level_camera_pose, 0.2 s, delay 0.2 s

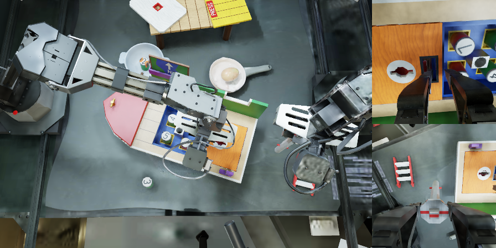R 251 607 159, 0 100 -1, -94 1 33, 38. L 53 758 207, -4 100 0, -96 -4 29, 15. Camera 825, 1 95 30, 100 -1 0
R563652290500600499406501533038 L513689302496600500404496529015

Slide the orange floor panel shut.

R563652290500600499406501533027 L512688302483598506406482530025
